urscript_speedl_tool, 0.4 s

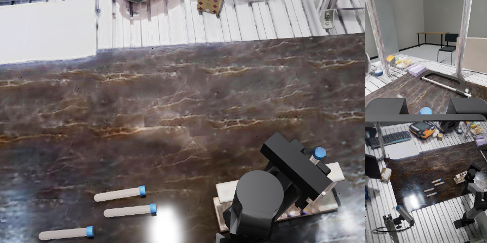R 216 616 293, 74 2 67, 67 4 -74, 15. Camera 805, 0 86 50, 100 0 0

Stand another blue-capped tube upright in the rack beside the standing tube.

speedl(in_tool([-0.046, -0.003, 0.006, -0.01, -0.08, -0.05]), a=5)
rq_move(255)
